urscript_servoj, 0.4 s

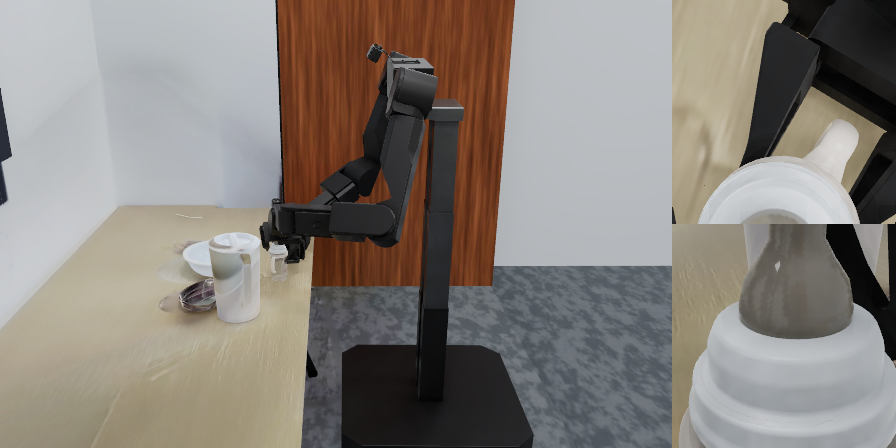R joints -20 -3 38 -44 11 37 -33, 492 150 62, 27 96 -5, 96 -27 0, 39. L joints 15 -29 -21 83 29 -59 -49, 491 153 107, 16 -58 -80, -96 -28 0, 69. Torso joints 20. Base. Camera 300 1982 846, 1 -94 -34, -100 -1 0
servoj([-0.3529, -0.0515, 0.6704, -0.7712, 0.1955, 0.6423, -0.5672]) # right
rq_move(156) # right
servoj([0.2648, -0.5015, -0.3749, 1.4437, 0.5067, -1.0279, -0.8628]) # left
rq_move(79) # left
set_torso([0.020])
set_base([0.000, 0.000, 0.0000])

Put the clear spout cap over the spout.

rq_move(184) # right
servoj([0.2648, -0.5097, -0.3749, 1.4817, 0.6255, -1.0108, -0.9519]) # left
rq_move(74) # left
